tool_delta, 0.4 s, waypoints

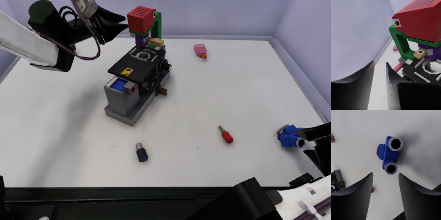R 358 397 243, 25 61 75, 45 62 -65, 52. L -124 273 580, 89 -21 41, 46 46 -76, 23. Camera 483, 2 76 65, 100 -3 0

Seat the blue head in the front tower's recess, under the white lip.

R480510501502496518499 L499500500500500500501
